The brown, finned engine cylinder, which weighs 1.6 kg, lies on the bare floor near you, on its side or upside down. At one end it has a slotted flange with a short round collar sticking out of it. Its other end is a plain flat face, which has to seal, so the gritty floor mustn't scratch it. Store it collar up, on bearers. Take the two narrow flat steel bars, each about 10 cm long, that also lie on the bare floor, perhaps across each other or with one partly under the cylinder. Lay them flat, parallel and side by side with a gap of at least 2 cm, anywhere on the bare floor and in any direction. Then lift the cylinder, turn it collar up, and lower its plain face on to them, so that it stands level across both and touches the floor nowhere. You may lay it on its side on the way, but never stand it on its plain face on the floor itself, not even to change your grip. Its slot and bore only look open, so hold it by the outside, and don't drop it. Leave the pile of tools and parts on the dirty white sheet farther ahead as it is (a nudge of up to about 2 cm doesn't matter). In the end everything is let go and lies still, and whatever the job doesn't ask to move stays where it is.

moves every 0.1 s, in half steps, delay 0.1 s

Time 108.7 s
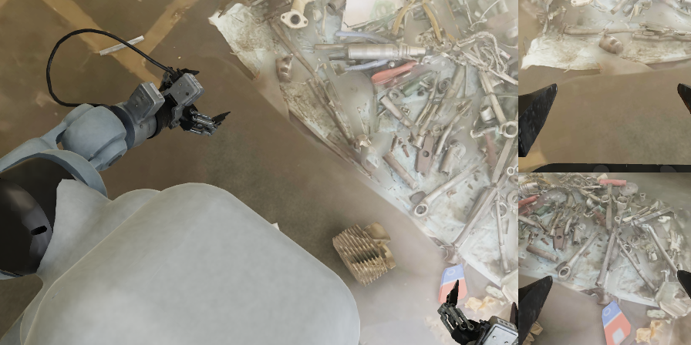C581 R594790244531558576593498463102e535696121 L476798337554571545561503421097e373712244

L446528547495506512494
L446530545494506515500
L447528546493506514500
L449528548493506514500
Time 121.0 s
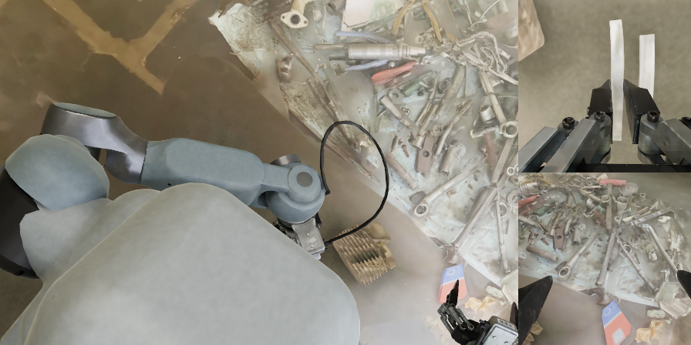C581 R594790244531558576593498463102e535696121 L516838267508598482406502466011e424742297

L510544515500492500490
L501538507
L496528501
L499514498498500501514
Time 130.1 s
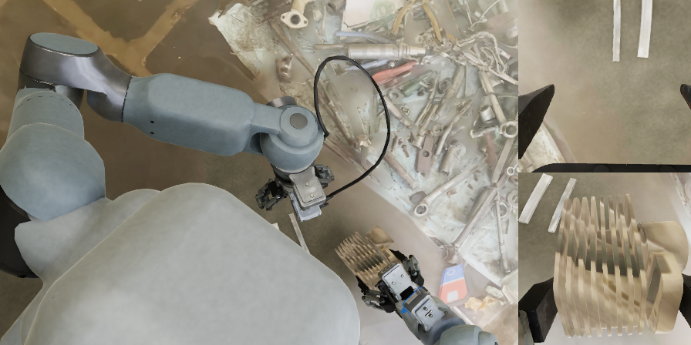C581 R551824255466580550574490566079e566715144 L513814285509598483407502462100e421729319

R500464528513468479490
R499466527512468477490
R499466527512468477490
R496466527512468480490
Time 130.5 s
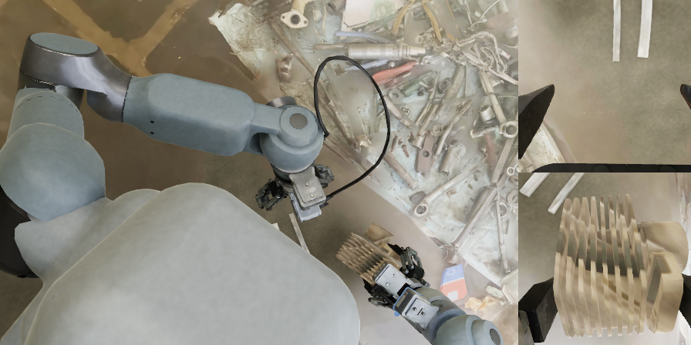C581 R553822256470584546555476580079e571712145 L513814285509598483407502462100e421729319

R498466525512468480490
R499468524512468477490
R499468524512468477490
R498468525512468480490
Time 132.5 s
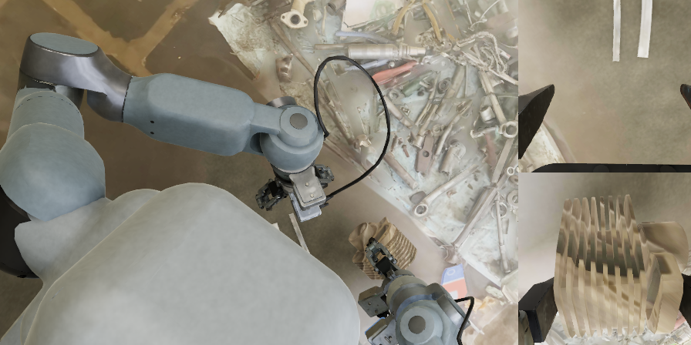C581 R558819261497589545429467562079e581709151 L513814285509598483407502462100e421729319

R507496521511472475490
R507498521509470477490
R505498522509470477490
R505496522511472475490
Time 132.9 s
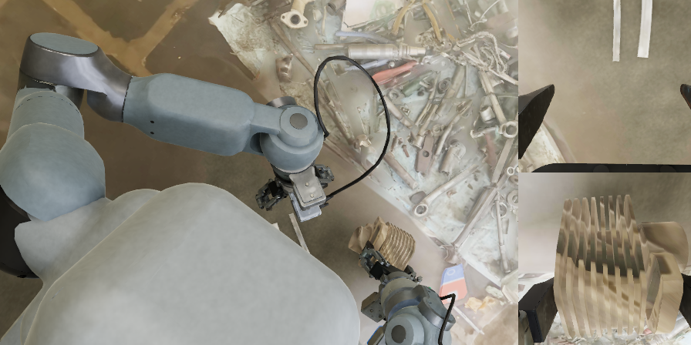C581 R559821262502588548412479543079e581709153 L513814285509598483407502462100e421729319

R505496522509472477490
R505496522511472478490
R509494524512470477490
R512496524511472475490
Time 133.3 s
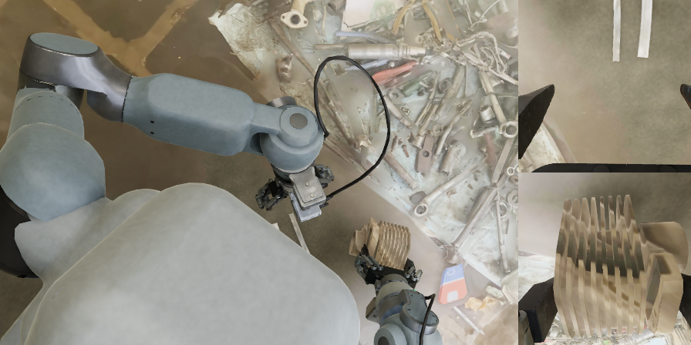C581 R559823263505585553403493522079e582709154 L513814285509598483407502462100e421729319

R512492521509484485490
R509486521506496495490
R508480522
R509480524506500498490
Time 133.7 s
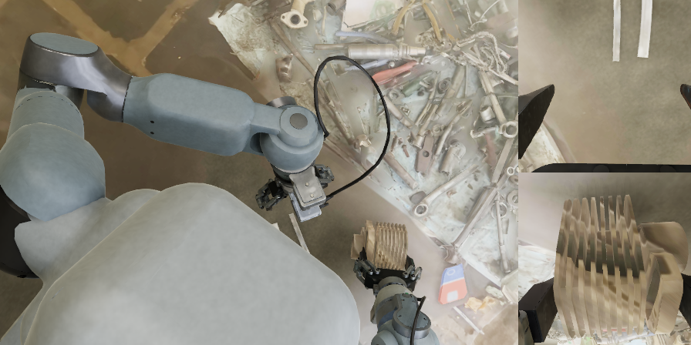C581 R559825262506583555401500512079e583709154 L513814285509598483407502462100e421729319

R509480524506500498490
R509480524506500498490
R509480524506500498490
R509480524506500498490
R507484518
R505490512
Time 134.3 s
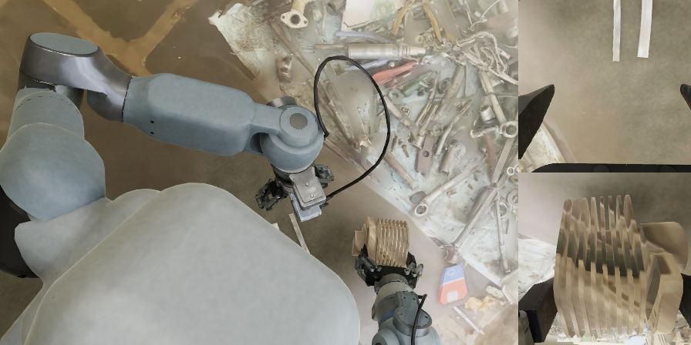C581 R560824264507583556401500512079e583709155 L513814285509598483407502462100e421729319

R504494505
R504496505
R502496506
R501496504
R501496504
R502496506
R501496504
R501496504
R501496504
R501496504
R502504506
R501512507
R501526507503502500490
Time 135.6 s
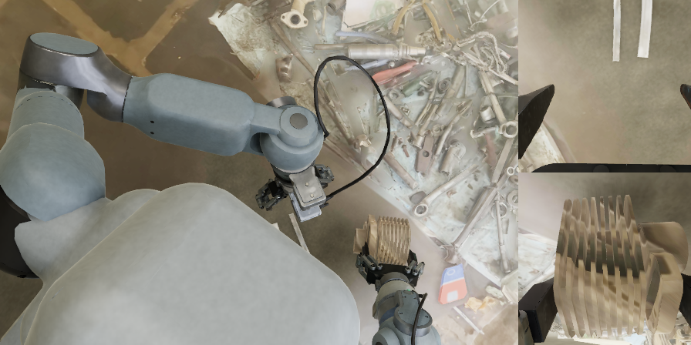C581 R560823265507582557401500512079e582710155 L513814285509598483407502462100e421729319

R501532504
R500530497
R498526494
R499514498500500500514
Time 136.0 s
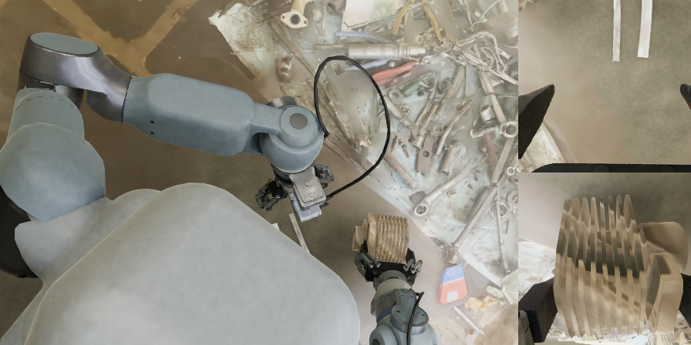C581 R560828266508581558401500513079e581713156 L513814285509598483407502462100e421729319

R497506500500500500510
R495510494497500503507
R495520478493500501500
R498520476493500501500
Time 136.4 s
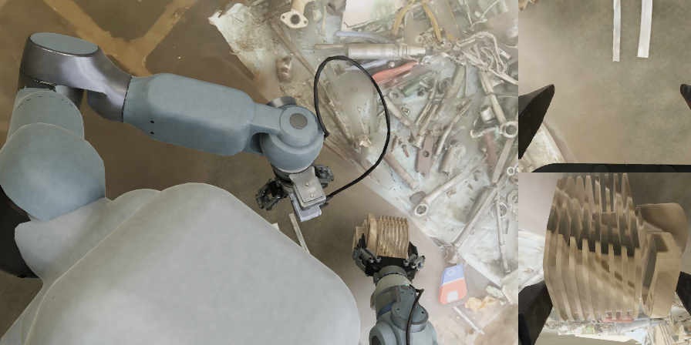C581 R560827269508579560401500513088e581714157 L513814285509598483407502462100e421729319

R498520476493500501500
R495520475493500501513
R497522474493500501513
R496506467493500501509
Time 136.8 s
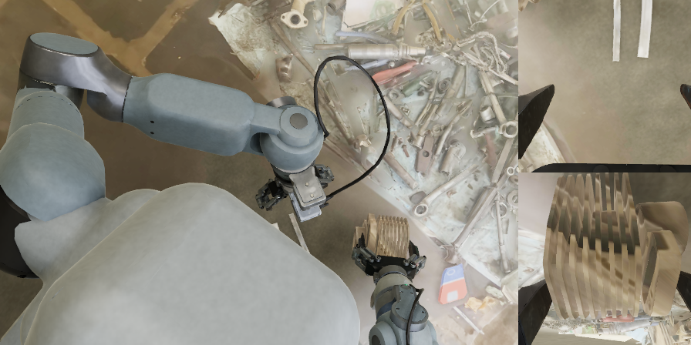C581 R560826270508579560401500513095e581713156 L513814285509598483407502462100e421729319

R496488457493500501500
R493466444493500501500
R489452436493498501500
R486444433493498501500
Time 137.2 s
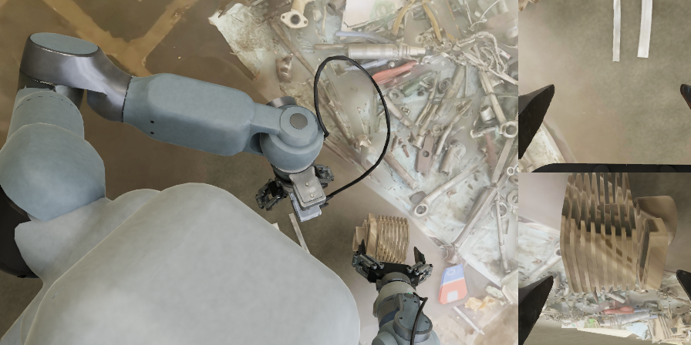C581 R560818265508579560401501513101e583707153 L513814285509598483407502462100e421729319

R488442435494500502500
R487474453493500504500
R491506471493500501500
R497520477493500501500
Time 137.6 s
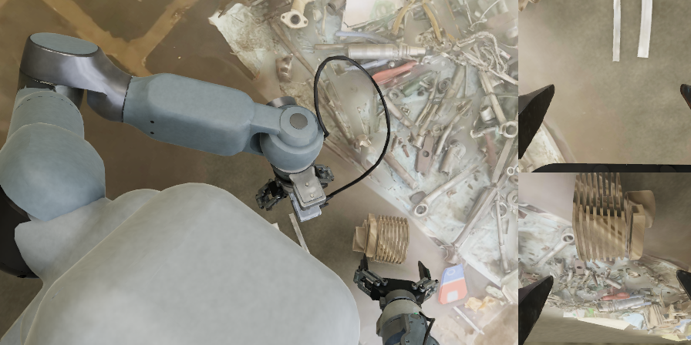C581 R559807259508579560401500513101e587696148 L513814285509598483407502462100e421729319

R497522474493500501500
R497522474493500501500
R498522476493500501500
R498522476493500501500
R498522476493500501500
R498522476493500501500
R498522476493500501500
R496518480494500502500
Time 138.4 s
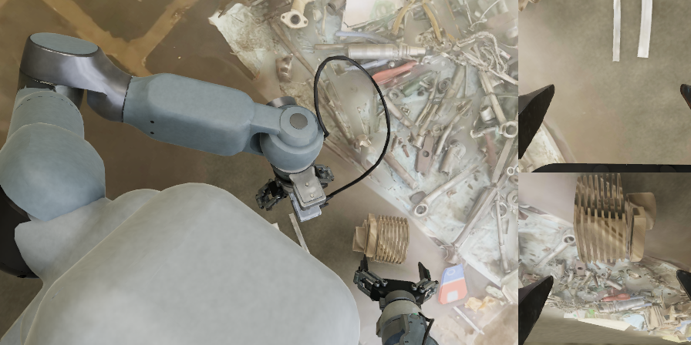C581 R559808258508580560401500513101e587696148 L513814285509598483407502462100e421729319

R497510487
R499506493
R501504494
R501504494
R501504494
R501504494
R501504494
R501504494
R502502496
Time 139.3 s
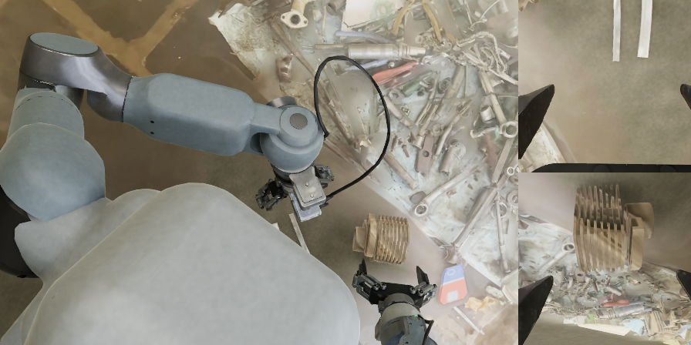C581 R559809257507581558401500513101e587696148 L513814285509598483407502462100e421729319

R500502497
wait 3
R509500492498494494500 L508502504497494497500
R518500485497490490500 L515502506495488494500
R537498472496484483500 L521506513490478490500
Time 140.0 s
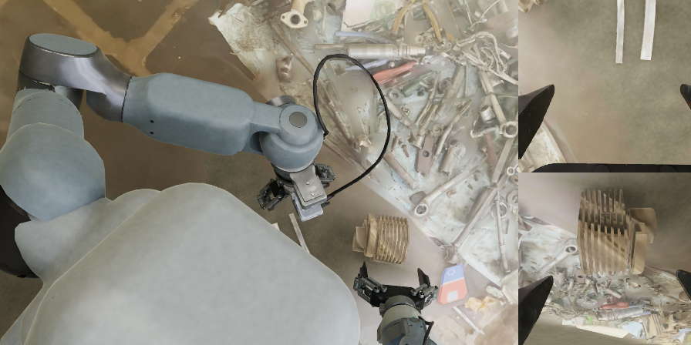C581 R560809255508582557401502510101e587694148 L515814285511598482408503460100e420729318

R547498466494476477500 L530506517487472487500
R555502460492476475500 L531508521487468487500
R555500463495476475500 L532508517484468487500
R555500460492476475500 L531508516485470489500
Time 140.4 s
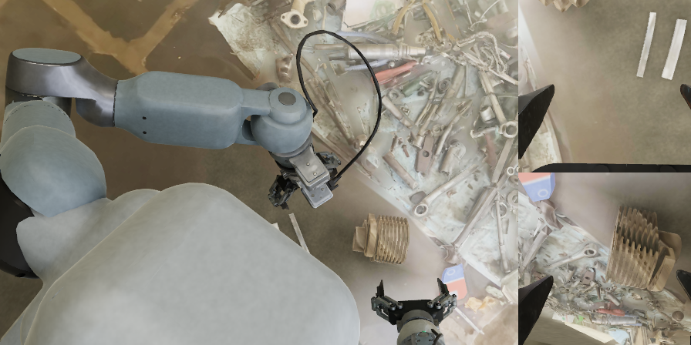C581 R569809248512582556402519493101e590687147 L522814288524594476419506442100e415731313

R553500461492476475500 L533508514487470487500
R553500461494476477500 L535506502486470486500e482528440
R554502458492476475500 L532508494484470487500e484530433
R531502475496486485500 L534508485483468486500
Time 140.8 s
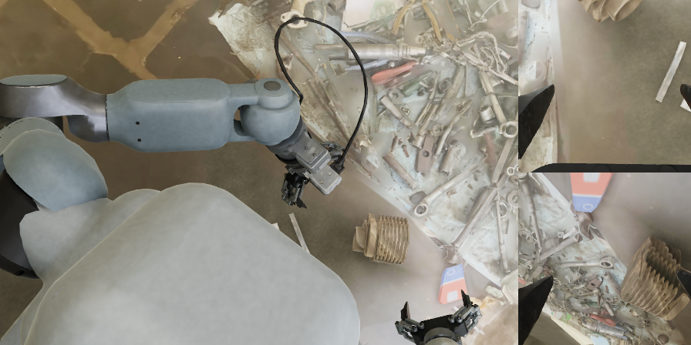C581 R580809241517582555410536474101e592679147 L529815290539588473434507425100e411735304

R507502489 L533508483484468487500
L532508473484470487500
L534508466484470487500
L532508458484470487500
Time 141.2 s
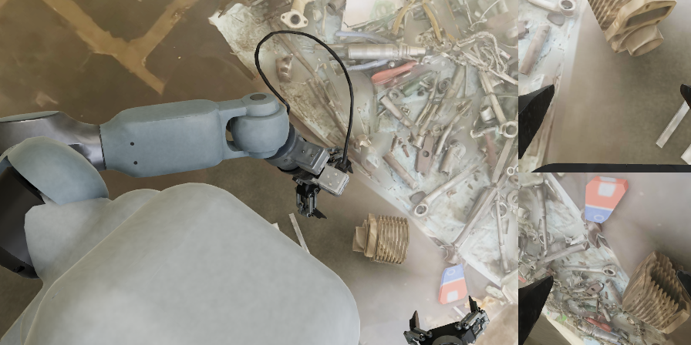C581 R582809238518582554413539471101e592677147 L538816286554580475453504412100e409740291

L533508452484470487500
L530508455485472489500e501516403
L524508460487478490500e502512415
L519506469488482492500
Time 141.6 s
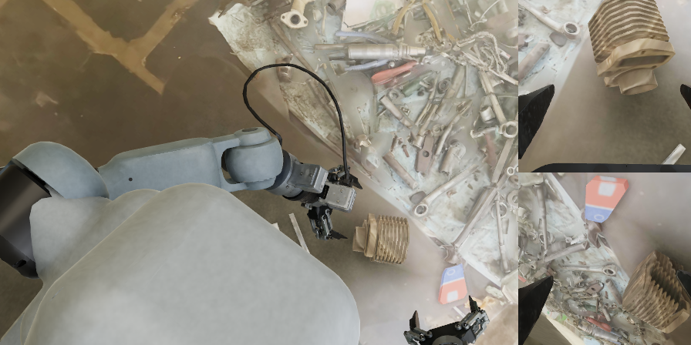C581 R582809238518582554413539471101e592677147 L545817277566572479472498404100e409743274

L507506484495488497500
L509504485495490497500
L511500485496490495500
L510502484495490497500
